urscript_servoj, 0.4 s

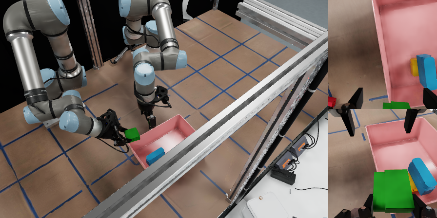R joints 70 -83 122 -128 -45 -92, 536 -228 164, 23 66 -71, 94 -33 0, 56. L joints -122 -125 -62 -83 90 -107, 553 -124 208, -1 0 -100, 97 -25 -1, 87. Camera 1143 -543 1172, -48 42 -77, 65 76 1
servoj([1.2141, -1.4554, 2.1358, -2.2391, -0.7884, -1.6003]) # right
rq_move(91) # right
servoj([-2.1291, -2.1830, -1.0843, -1.4434, 1.5737, -1.8714]) # left
rq_move(2) # left

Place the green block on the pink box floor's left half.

servoj([1.3520, -1.3891, 2.0926, -2.3224, -0.7844, -1.5251]) # right
rq_move(151) # right
servoj([-2.1316, -2.1865, -1.0790, -1.4453, 1.5737, -1.8741]) # left
rq_move(1) # left
